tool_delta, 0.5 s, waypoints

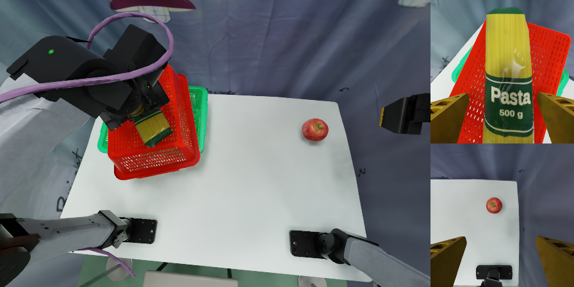R 375 307 158, 2 89 45, 100 1 -7, 93. L -211 366 237, -33 83 45, 83 3 55, 93. Camera 612, -3 94 34, 100 3 0

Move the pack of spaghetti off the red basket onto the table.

L503507535496501499500
